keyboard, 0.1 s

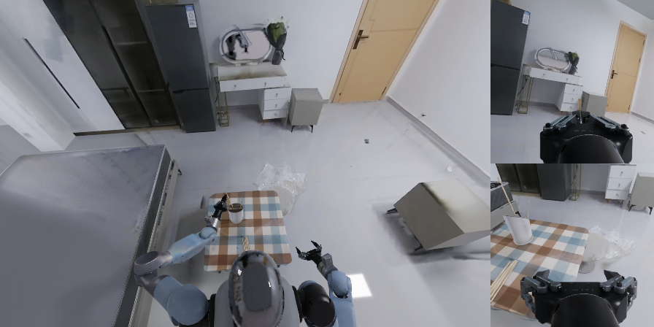R 320 1162 374, -27 58 77, 94 1 33, 103. L -163 1114 690, 30 0 95, 94 -19 -29, 5. Camera 1412, -2 75 66, 100 3 0

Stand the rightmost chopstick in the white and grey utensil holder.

L> f12 x5
